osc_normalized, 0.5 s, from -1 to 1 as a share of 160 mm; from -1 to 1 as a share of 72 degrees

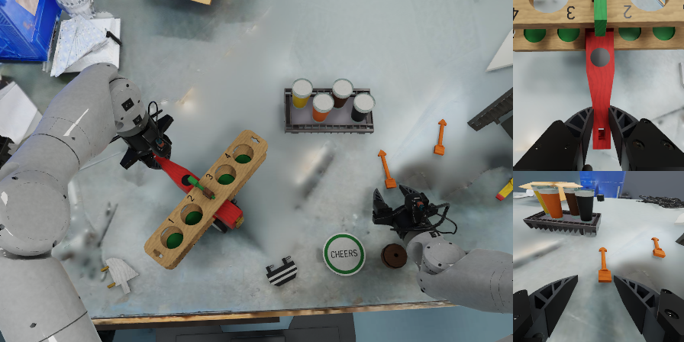R 405 -338 35, 83 10 -56, 12 -99 0, 59. L 489 209 105, -17 -19 -97, -76 65 0, 24. Camera 120 6 1026, 34 -2 -94, -5 -100 0

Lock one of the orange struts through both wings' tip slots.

[-0.011, -0.042, -0.006, 0.001, -0.004, -0.004, -0.33, 0.000, 0.000, 0.000, 0.000, 0.000, 0.000, 1.00]
